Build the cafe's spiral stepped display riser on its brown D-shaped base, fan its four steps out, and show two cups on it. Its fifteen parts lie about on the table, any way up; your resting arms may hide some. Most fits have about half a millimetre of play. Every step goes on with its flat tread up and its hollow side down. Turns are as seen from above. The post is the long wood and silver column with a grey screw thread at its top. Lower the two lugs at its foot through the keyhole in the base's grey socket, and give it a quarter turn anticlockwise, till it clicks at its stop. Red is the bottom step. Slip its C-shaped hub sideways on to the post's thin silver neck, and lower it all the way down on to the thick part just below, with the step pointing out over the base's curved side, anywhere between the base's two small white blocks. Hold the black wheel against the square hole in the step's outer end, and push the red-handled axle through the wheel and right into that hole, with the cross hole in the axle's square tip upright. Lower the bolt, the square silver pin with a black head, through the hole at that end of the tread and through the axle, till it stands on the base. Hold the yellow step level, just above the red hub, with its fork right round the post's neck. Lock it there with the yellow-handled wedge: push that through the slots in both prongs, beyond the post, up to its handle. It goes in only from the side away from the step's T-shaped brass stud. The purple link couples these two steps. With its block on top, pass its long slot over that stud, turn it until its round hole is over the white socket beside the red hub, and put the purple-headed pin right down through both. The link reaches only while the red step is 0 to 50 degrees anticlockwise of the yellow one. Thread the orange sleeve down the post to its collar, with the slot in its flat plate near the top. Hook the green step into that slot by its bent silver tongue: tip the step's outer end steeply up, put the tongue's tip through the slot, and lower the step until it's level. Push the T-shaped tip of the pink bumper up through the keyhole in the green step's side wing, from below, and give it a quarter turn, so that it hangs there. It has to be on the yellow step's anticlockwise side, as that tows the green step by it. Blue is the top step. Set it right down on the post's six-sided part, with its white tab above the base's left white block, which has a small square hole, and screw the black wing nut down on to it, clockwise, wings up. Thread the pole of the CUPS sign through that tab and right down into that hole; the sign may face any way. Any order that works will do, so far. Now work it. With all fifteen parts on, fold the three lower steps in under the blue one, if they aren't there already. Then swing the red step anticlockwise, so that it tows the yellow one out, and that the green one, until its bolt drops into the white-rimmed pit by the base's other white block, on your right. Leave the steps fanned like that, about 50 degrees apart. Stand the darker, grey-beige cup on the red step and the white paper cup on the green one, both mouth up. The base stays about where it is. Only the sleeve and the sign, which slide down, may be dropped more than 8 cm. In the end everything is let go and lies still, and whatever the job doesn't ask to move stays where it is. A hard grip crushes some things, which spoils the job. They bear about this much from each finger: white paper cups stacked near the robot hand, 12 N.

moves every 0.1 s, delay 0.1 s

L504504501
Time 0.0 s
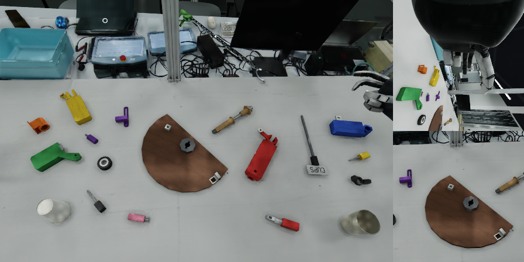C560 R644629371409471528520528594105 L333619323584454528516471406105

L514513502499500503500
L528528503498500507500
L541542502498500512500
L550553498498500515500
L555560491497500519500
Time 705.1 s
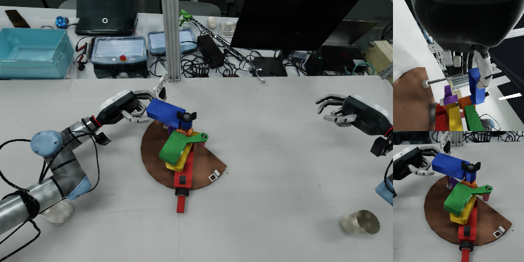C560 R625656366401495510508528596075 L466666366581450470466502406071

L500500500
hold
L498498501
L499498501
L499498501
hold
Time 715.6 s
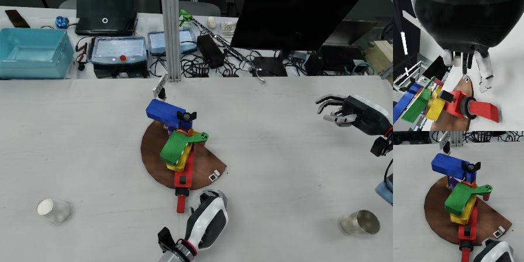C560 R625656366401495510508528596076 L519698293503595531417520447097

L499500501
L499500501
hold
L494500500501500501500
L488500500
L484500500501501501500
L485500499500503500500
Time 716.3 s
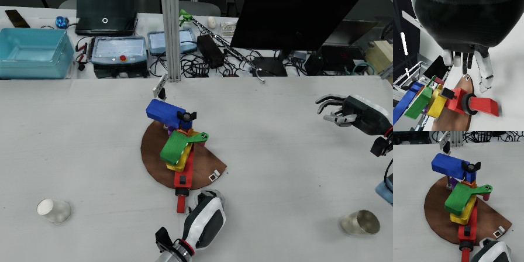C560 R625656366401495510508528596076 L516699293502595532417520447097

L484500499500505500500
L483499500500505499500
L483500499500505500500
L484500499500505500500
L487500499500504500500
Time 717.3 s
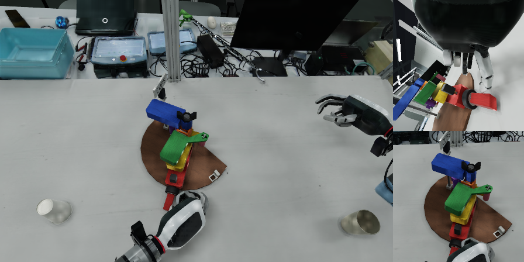C560 R625656366401495510508528596076 L502699292507595531410520460097

L487499501500504500500
L487500502500505500500
L486499503500505500500
L483499504500506500500
L483499503500505499500
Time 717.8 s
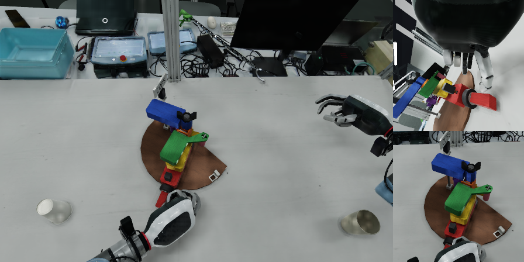C560 R625656366401495510508528596076 L495699293509595530408519467097

L484499503500505499500
L486499502500504500500
L487500503500505500500
L486500504500505500500
L484500506501505500500
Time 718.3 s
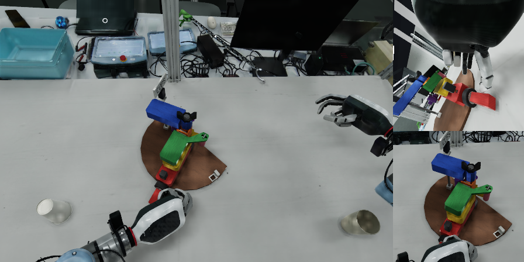C560 R625656366401495510508528596076 L489699294512595529405520474097

L484499506500505500500
L485499506500505500500
L487499505500505500500
L487499505500505500500
L487499506500505500500
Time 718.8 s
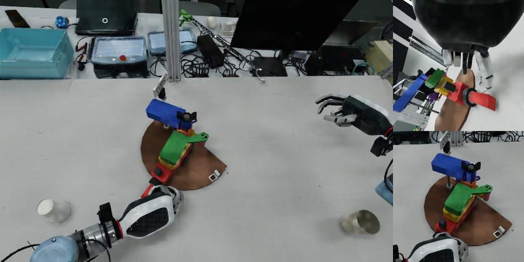C560 R625656366401495510508528596076 L482699296514595529404520482097

L485499508500505500500
L485499507500505500500
L485499507500505499500
L488499506500505499500
L489499507500505499500
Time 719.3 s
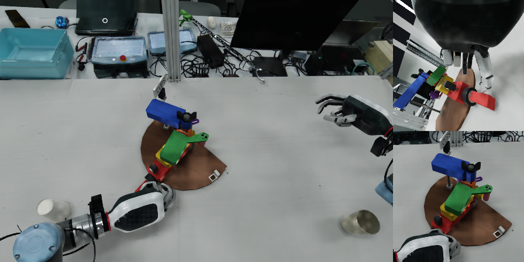C560 R625656366401495510508528596076 L476699299516595527403520490097

L487500508500505500500
L485500510500505500500
L485500510500505501500
L486500510500505500500
L488500508500505500500
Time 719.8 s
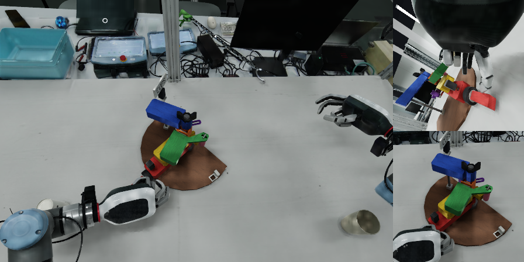C560 R625656366401495510508528596076 L470698303519595526402520497097

L488501508500505500500
L488501509500505500500
L487501511500505500500
L487501511500505500500
L486501511500505501500
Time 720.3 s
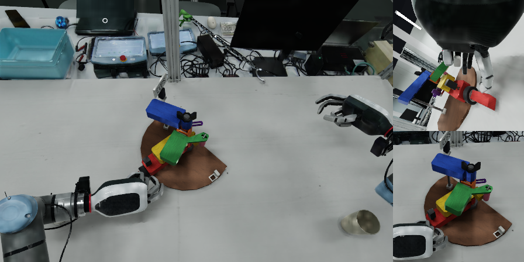C560 R625656366401495510508528596076 L465698307521595525402520505097

L488501509500504500500
L489499510500503498500
L490498511499502496500
L488498513499502494500
L489498513499502494500
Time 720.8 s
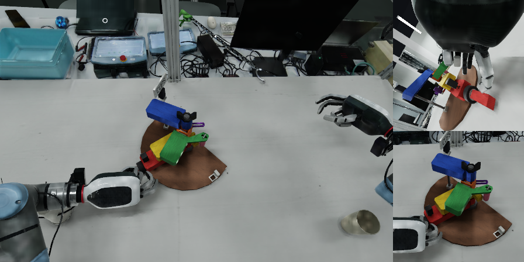C560 R625656366401495510508528596076 L460698312525594523403523511097

L488498513499502494500
L491499510499501496500
L491499510499501495500
L492498511499500494500
L489497514498500492500
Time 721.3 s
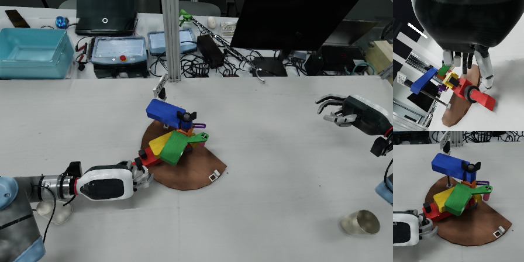C560 R625656366401495510508528596077 L456697316534592521406531513097

L489497514498500492500
L489497514498500492500
L492498510499500494500
L493499510498500494500
L492498512497501494500
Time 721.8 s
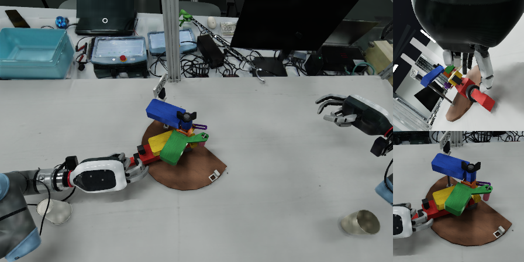C560 R625656366401495510508528596077 L452696322544588519410543512097

L490498515496501493500
L491498514496501493500
L491498515496500493500
L494499511497500495500
L494499511496500496500
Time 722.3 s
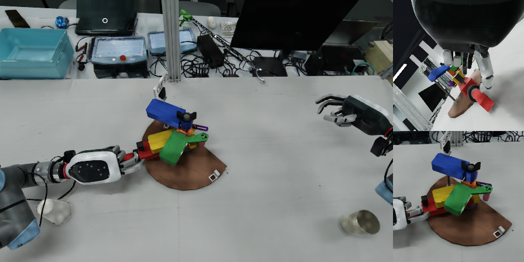C560 R625656366401495510508528596077 L448694328554583513416553510097

L494499512494501496500
L492499516492501495500
L492499516492501494500
L493499514494501495500
L493500514493501495500
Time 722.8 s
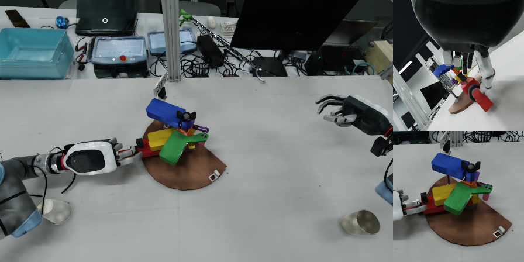C560 R625656366401495510508528596077 L446693333560580505420560506097

L494500515493501496500
L494500516492501495500
L494500516493501495500
L494500514493501495500
L495501515493499497500
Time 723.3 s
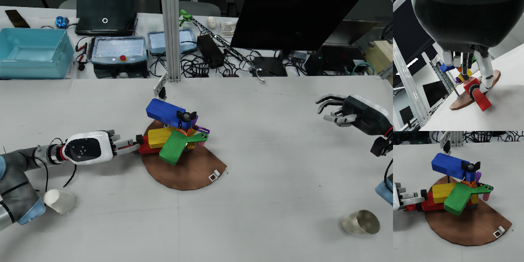C560 R625656366401495510508528596077 L443692340566575495425567501097

L495501516493497498500
L495502517493495499500
L495502517493495499500
L496502513494496500500
L497503513494495501500
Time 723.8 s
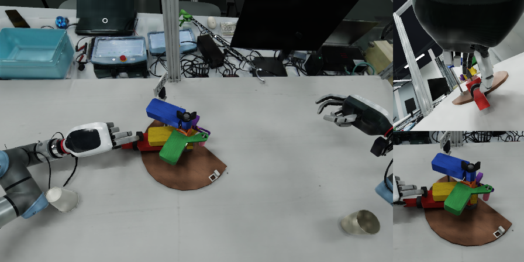C560 R625656366401495510508528596077 L442692347569571491428569491098

L497503514494492502500
L498503517493490503500
L498504514493491503500
L499505513493492503500
L498506514493491503500
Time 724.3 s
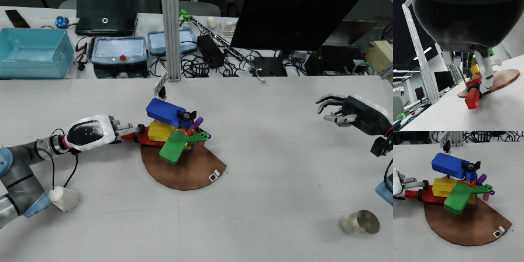C560 R625656366401495510508528596077 L441692353569572493428565476100

L498506516493490503500
L497507513493491503500
L496507513493491503500
L495508514492490504500
L494509516492489504500
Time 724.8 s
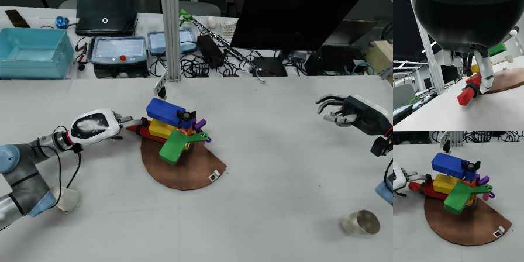C560 R625656366401495510508528596077 L442692360567574494431560461104

L494510514493491504500
L493510514494492503500
L494510514494493503500
L502500517495494501500
L502500517496494501500
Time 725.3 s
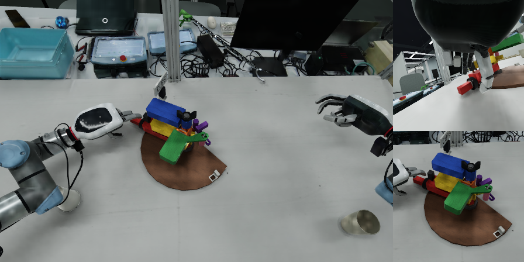C560 R625656366401495510508528596077 L440695366565576496434553447105

L501499514497495501500
L501500513498497501500
L502500512
L503499515
L502500513
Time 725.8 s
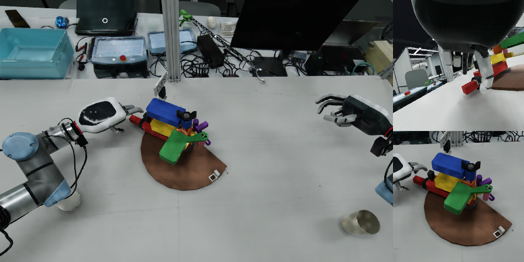C560 R625656366401495510508528596077 L441695373564577496436550441105

L503499512
L502499510
L502498508
L502498507
L502499507
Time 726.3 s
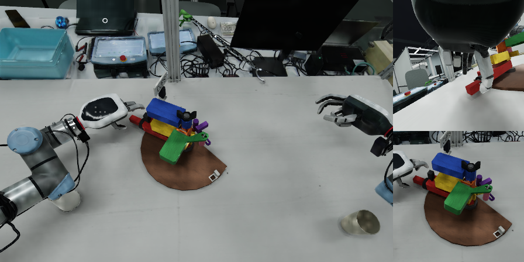C560 R625656366401495510508528596077 L442695377564577496436549441105

L502499508
L502499507
L502498506
L502499506
L502499505
